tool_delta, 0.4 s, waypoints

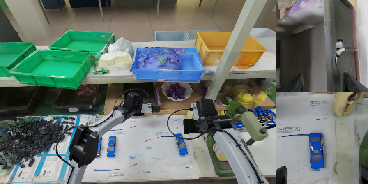R 264 657 393, -1 87 49, 100 0 2, 85. L 12 744 608, 45 59 67, 5 73 -68, 48. Camera 890, -2 71 70, 100 3 0

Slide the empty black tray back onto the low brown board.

R500500500500500500501 L465480520512489508499
